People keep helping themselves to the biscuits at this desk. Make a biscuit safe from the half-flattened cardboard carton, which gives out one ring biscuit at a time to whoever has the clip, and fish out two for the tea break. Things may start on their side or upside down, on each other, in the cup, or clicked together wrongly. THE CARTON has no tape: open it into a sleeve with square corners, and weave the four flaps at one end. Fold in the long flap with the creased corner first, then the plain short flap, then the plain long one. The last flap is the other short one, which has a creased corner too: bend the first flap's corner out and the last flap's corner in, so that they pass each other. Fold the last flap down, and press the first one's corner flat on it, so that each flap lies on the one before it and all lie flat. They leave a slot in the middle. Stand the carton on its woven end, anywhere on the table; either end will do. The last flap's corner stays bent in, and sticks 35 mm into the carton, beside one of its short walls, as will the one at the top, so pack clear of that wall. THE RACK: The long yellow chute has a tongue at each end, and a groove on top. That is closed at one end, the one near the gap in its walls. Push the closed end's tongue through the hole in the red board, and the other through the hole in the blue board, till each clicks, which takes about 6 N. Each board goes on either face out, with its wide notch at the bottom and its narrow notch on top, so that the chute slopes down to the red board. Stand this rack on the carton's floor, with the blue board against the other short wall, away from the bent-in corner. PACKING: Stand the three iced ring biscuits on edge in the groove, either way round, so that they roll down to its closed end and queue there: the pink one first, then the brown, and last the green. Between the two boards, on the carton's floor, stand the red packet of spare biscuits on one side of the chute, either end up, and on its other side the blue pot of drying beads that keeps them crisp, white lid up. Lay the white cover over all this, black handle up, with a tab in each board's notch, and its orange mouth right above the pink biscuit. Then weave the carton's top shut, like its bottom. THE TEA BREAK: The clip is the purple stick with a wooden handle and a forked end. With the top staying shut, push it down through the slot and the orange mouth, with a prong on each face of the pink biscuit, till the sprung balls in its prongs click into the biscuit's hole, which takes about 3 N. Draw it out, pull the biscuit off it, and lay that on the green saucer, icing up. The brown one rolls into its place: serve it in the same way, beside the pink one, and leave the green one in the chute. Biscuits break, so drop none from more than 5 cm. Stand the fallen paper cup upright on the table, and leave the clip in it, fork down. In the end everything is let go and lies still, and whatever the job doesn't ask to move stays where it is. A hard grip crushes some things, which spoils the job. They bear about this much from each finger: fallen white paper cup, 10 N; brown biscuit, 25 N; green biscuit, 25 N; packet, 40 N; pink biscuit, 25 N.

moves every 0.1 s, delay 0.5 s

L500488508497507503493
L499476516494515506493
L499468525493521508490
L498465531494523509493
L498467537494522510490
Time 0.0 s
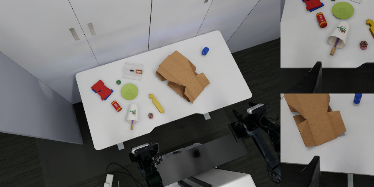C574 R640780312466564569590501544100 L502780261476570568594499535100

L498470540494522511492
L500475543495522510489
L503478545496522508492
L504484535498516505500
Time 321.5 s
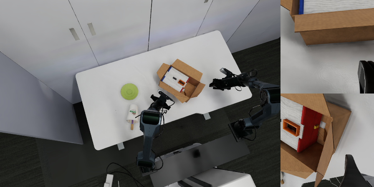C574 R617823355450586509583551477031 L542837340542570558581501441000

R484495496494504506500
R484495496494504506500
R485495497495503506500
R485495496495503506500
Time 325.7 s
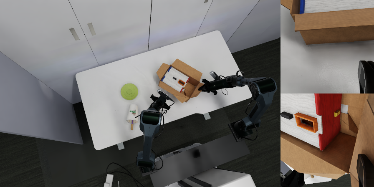C574 R599830351437578501570557456003 L542837340541570559581501442000

L508511508
L510513512
L512512513
L511497513
L511482513
L512473516
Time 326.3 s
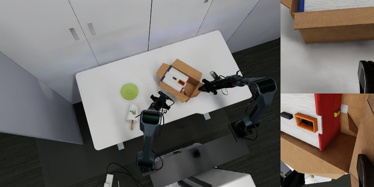C574 R599830352438578501570556456003 L542839340541570558581500442000

L513467518501502500500
L515469521
L516471522
L518477525
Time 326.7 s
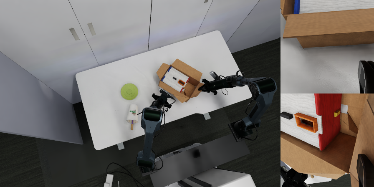C574 R599830352438578501570556456003 L545841344541570558582499443000

L519480528
L521486531
L522492532
L522499531
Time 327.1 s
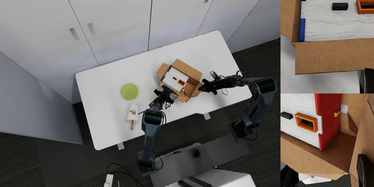C574 R599830352438578501570556456003 L549832350542570557582498442000

L522504530
L517514523
L513523517
L507519509501502502500
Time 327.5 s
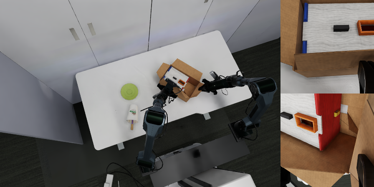C574 R599830352438578502569556455003 L553829358542571557582498442000

L504512504
L491489514505496506500
L477474525508490510500
L469463528508487513500
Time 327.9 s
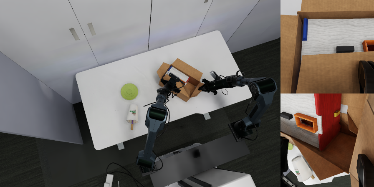C574 R599830352438578502569556455003 L559832367543569558582498442000

L467454526507487512500
L474452517503490509500
L479455509502491508500
L487469504499496505500
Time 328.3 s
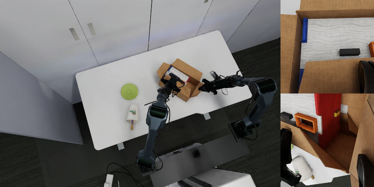C574 R599830352438578502569556455003 L558834370540570560583501443000

L498469498496501502500
L506466493494505499500
L517456488493510495500
L526448485494513491500
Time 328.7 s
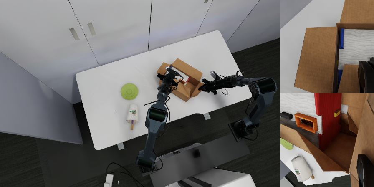C574 R599830352438578502569556455003 L547822376521570568589515457000

L526450492495515491500
L523455499496516492500
L503469512494512499500
L485482521492507504500
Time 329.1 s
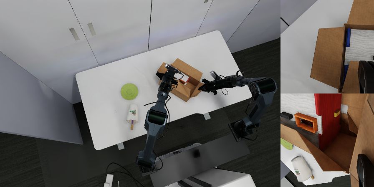C574 R599830352438578502569556455003 L547815374520574564589513456000

L477494520492503507500
L468502515491500510500
L463503513491498511500
L460501513491497512500
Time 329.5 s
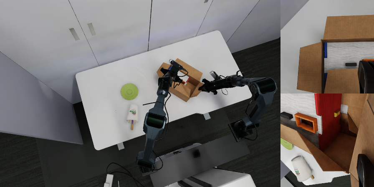C574 R599830352438578502570556455003 L555801373537575555582502443000

L470499508493497509500
L469503505493496509500
L466506504493494510500
L465507504494494510500
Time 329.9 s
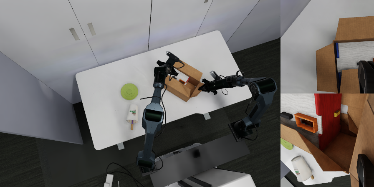C574 R599830352438578502570556456003 L545799381532582547581502441000

L473519504495495507500
L483530504497498505500
L491535504498499503500
L495527504
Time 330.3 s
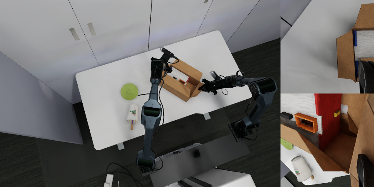C574 R599830352438578502570556456003 L535800385522588542583505445000

L496522504
L495518503
L495516503501501503500
L496514502
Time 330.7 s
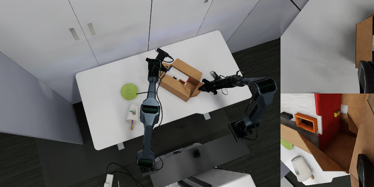C574 R599830352438578502570556456003 L528808385515591538586507449000

L496512502
L497509502
L497508502
L496507502
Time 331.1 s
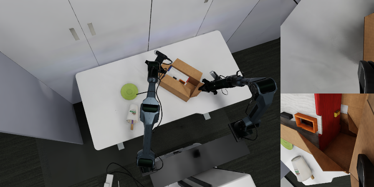C574 R599830352438578502570556456003 L527817386514592537586507450000

L496507502
L496507502
L497504501
L498501501
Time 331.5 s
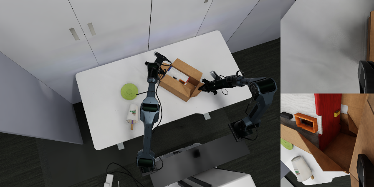C574 R599830352438578502570556456003 L527821386514592537586507450000

L498498501
L498497502
L498497502
L498497502
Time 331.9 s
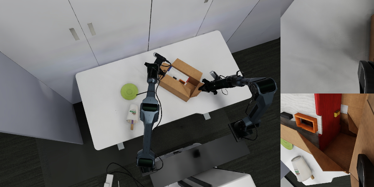C574 R599830352438578502570556456002 L527824386513592537586508450000

L498497501
L499497501
L499497501
L499498501
L500498501
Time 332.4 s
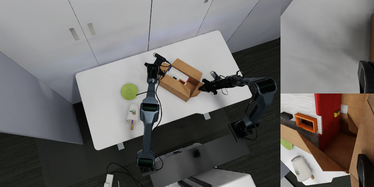C574 R599830352438578502570556456002 L526825386513592537586508449000

L500498501
L500498501
L501498501
L500498501
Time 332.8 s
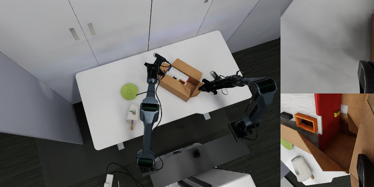C574 R599830352438578502570556456002 L526825386513592537585509449000

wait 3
L498502502504500499500
L496505503509500497500
L495510505510499497500
L496514506509499496500
L499516507506499497500
L503518508503499498500
L515510503
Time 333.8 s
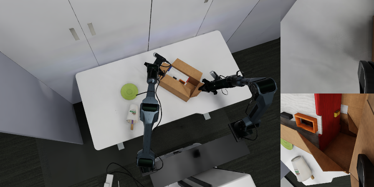C574 R599830352438578502570556456002 L526825387513590541585511449000

L524502497
L531493493
L533488492
L532487490
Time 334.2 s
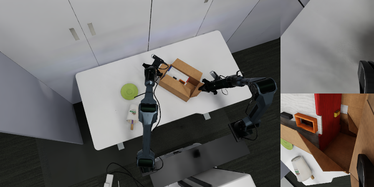C574 R599830352438578502570556456002 L523828389514586549586514450000

L532491486
L533499481497500499500
L534505478496500499500
L535513477496500499500
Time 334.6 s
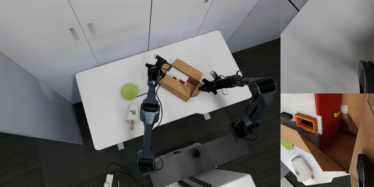C574 R599830352438578502570556456002 L530828389515585550586514451000

L533517478496500499500
L527521481497500499500
L520522484
L515521487
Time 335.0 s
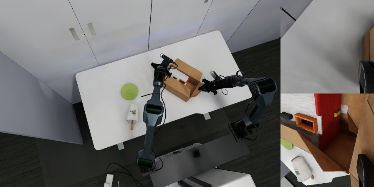C574 R599830352438578502570556455002 L538822388514584552586515451000

L510517490
L508517491
L507519491
L508521490
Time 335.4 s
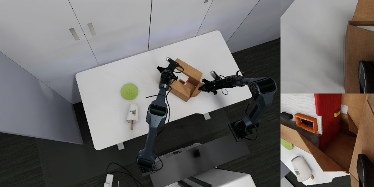C574 R599830352438578502570556455002 L548826382515585550586513451000

L508522489497501500500
L507523489496501501500
L507523489496500501500
L506523489496500501500
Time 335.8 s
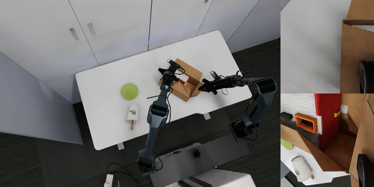C574 R599830352438578502570556455002 L549827381515585551586514451000

L505520490496500500500
L504518490496500500500
L504516491496500500500
L503516491496500500500
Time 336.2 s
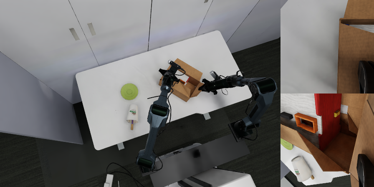C574 R599830352438578502570556455002 L551830381516584551586514451000

L503516491496500500500
L503516491496500501500
L503515491497500501500
L502512491497500500500
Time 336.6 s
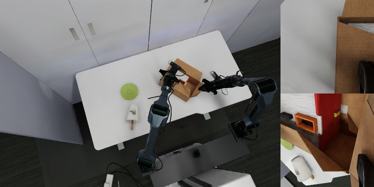C574 R599830352438578502570556455002 L551831381515584551586514451000

L501508493
L500504497
L499501499
hold
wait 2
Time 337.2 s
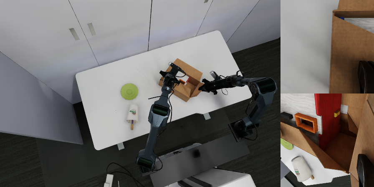C574 R599830352438578502570556455002 L552834379515585550586513451000

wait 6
R500500500501500500524 L498486500498498500500
R500500500500500500524 L496471500497497499500
R499499500500501500516 L497473501498497499500
R497496501 L494467507498492494500
R496496501 L490461515498486490500
R506485501 L488464517496482487500
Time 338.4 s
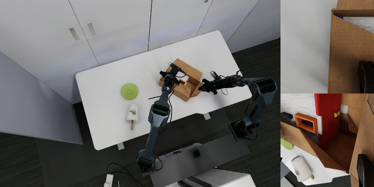C574 R599830352438579502570556456006 L552834379516585550586513451000

R516473501 L487470517496481487500
R515475500 L491477515498486490500
R510470501499500502487 L492486513497487490500
R504463502500499502487 L494490511496486489500
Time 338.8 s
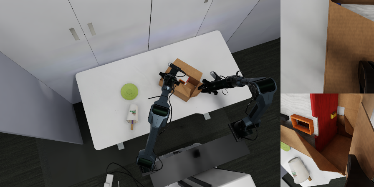C574 R600831352439580502571555456025 L551833375514590541588507453000

R502465503500499502493 L495489511497488490500
R496475517501498501500 L494487512498487490500
R491486530502497501500 L495486513498487490500
R489490536502497501500 L495486513498487490500
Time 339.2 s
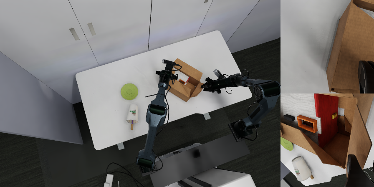C574 R604825353439579503570556455022 L547829377517592535595493470000

R487497537501496501487 L495486512497488490500
R487500537501496501487 L494486511497488489500
R486502538501496501500 L495486511496488489500
R486503539502496501500 L496491512498490491500
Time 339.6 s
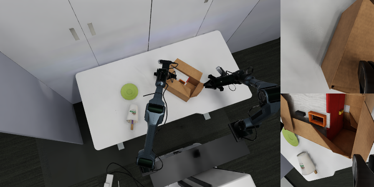C574 R604815357438579504570557457013 L545831377523593529597481486000

R486505540502496501500 L497496512500493494500
R486506539502495501500 L498500511502495496500
R486508538501495500500 L498499510503496497500
R486510537501496500500 L497500509503497498500
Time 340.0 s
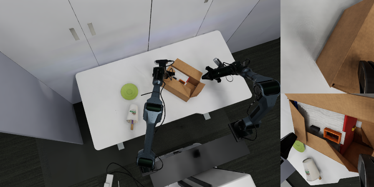C574 R600815369438578503571558460000 L544831377528593524596471498000

R486511537502496500500 L497503508503498500500
R486513536502496499500 L497506506
R487515535502496499500 L497509505502499501500
R488515531502496499500 L497511504
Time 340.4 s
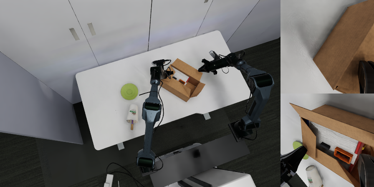C574 R596819385437578503572559465000 L543834377533592521593465507000

R491511522501497500500 L496511503500499501500
R489511512 L496511503
R488511507 L497511503
R487510505501498500500 L496510502
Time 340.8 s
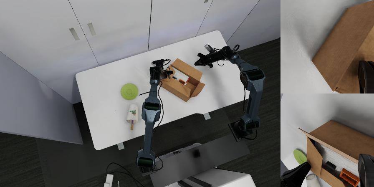C574 R592825398438579503574559468000 L543834378534591522593463508000

R488509504 L496510502
R490506505 L496510502
R492504506 L496509502
R493504506 L496509502
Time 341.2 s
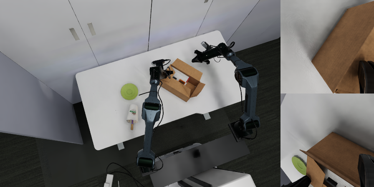C574 R589830404439579502575559470000 L543834378534591522593463507000

R493503506 L496509501
R493504506 L496509501
R493502506 L496509501
R495500506 L496509501
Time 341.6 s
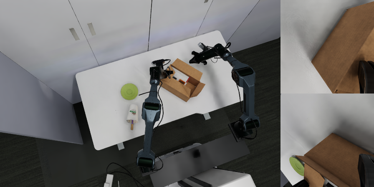C574 R587834404439579500576559471000 L543834378534591523593463507000

R496498505 L496509501
R497496505 L496509501
R497496505 L496509500
R498496505 L496509500
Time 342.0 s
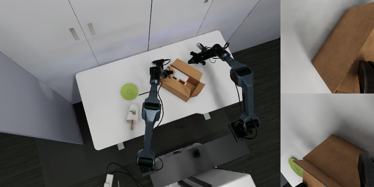C574 R585836404439579500576559471000 L543834378534591523593463507000

R498497504 L496509500
R498498503 L496509500
R499498502 L496509500
R499498501 L496509500
L496509500
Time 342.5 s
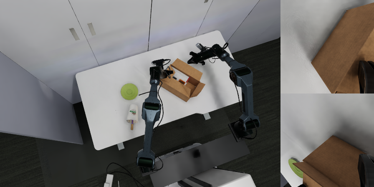C574 R584836404439579500576559471000 L544834379534591523593463507000

L496509500
L496509500
L496509500
R498503501 L496509500
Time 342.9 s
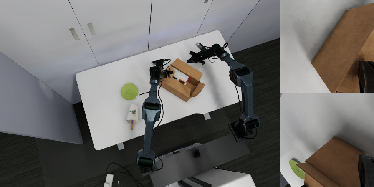C574 R584836405438579501575559472000 L544834379534591523593463507000

R495505502 L496509500
R491510502 L496509500
R490515501 L496509500
R488503496 L496509500
R487489492 L496509500
R486478489 L496509500
R487473488 L496509500
R489476484 L496509500
R490480479 L496509500
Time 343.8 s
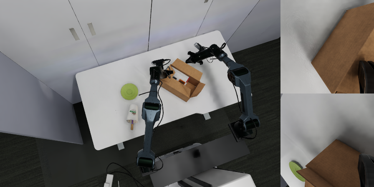C574 R581839406439579501576559472000 L544834379534591523593463507000

R490486475 L496509500
R488489471 L496509500
R483493469 L496508500
R479496469 L496509500
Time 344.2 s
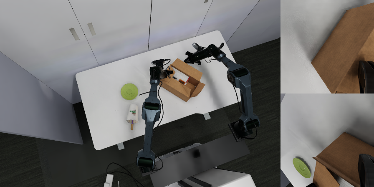C574 R576832403439579501576559472000 L544834379534591523593463507000

R478503471 L496509500
R478507473 L496508500
R481514475 L496509500
R484519476 L496509500
